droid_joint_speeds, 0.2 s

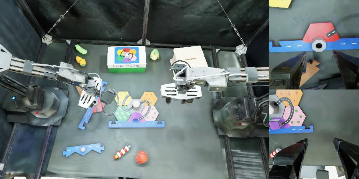R joints -2 -7 18 0 77 87, 2 -148 174, 0 1 -100, 3 -100 -1, 50. L joints 8 -11 47 -1 53 26, 37 231 59, 0 0 -100, -95 31 0, 50. Camera -271 19 890, 41 1 -91, 5 -100 1

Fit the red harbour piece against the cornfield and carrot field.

[0.00, 0.00, 0.00, 0.00, 0.00, 0.00, 0.15, 0.00, 0.15, 0.09, 0.00, -0.24, 0.01, 0.14]
